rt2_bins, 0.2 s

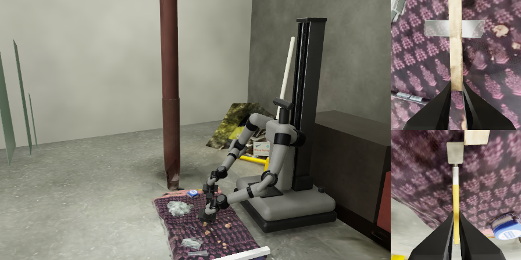R 376 -211 34, -8 -21 -97, 93 -37 0, 8. L 492 61 23, 2 -43 -90, -92 35 -19, 18. Camera 967 1696 1116, -24 -93 -29, -97 25 0

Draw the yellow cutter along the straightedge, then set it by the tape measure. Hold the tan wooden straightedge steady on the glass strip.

0 122 129 130 128 128 128 255 128 128 129 128 128 128 255
